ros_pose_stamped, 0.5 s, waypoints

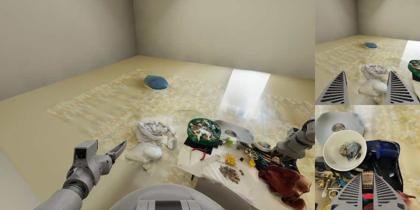R 496 -667 44, 26 -18 -95, -55 -84 1, 29. L 408 242 290, 93 -2 -36, -2 -100 0, 119. Base. Camera 38 26 737, 83 2 -56, 1 -100 -2
right_pose: {position: {x: 0.4963, y: -0.6667, z: 0.0438}, orientation: {x: 0.947, y: -0.280, z: 0.150, w: 0.049}}
right_gripper: {position: 0.0295}
left_pose: {position: {x: 0.4077, y: 0.2418, z: 0.2897}, orientation: {x: 0.824, y: -0.005, z: 0.567, w: 0.006}}
left_gripper: {position: 0.1189}
base: {forward: 0.0000, left: 0.0000, turn_left: 0.000}

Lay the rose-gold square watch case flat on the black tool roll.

right_pose: {position: {x: 0.5033, y: -0.6653, z: 0.0337}, orientation: {x: 0.947, y: -0.280, z: 0.152, w: 0.046}}
right_gripper: {position: 0.0257}
left_pose: {position: {x: 0.4077, y: 0.2418, z: 0.2897}, orientation: {x: 0.824, y: -0.005, z: 0.566, w: 0.006}}
